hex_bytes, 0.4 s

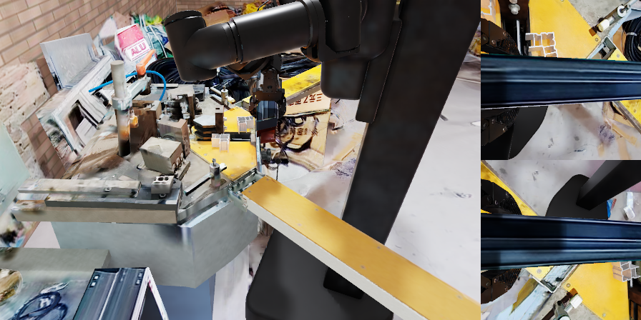R 116 541 1342, -1 94 -34, -100 1 6, 71. L 96 547 994, 4 91 41, 100 -1 -6, 68. Camera 643, 0 60 80, 100 -1 0

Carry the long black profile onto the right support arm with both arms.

57676970C83C80379286DA6793792E81E811791855
